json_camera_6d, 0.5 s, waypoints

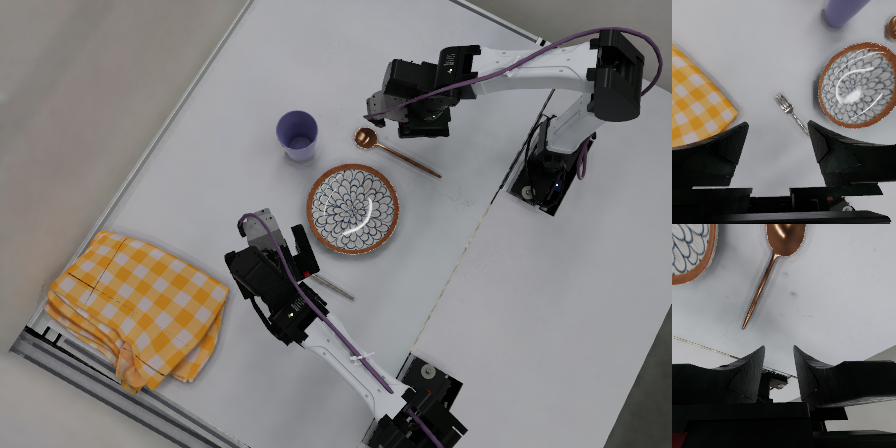R 192 -205 1177, -15 19 97, -8 -98 18, 44. L -120 69 1091, -26 -46 85, 92 -38 8, 96. Camera 1224, -1 -17 -98
{"right": {"position": [0.192, -0.205, 1.177], "rotation": [-0.985, 0.054, -0.165, -0.083, -0.981, 0.178], "gripper": 0.044}, "left": {"position": [-0.120, 0.069, 1.091], "rotation": [-0.282, -0.806, -0.520, 0.924, -0.375, 0.081], "gripper": 0.096}}

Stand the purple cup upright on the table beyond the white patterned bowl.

{"right": {"position": [0.192, -0.204, 1.177], "rotation": [-0.985, 0.054, -0.166, -0.083, -0.980, 0.179], "gripper": 0.044}, "left": {"position": [-0.127, 0.129, 1.110], "rotation": [-0.261, -0.824, -0.504, 0.941, -0.333, 0.057], "gripper": 0.096}}
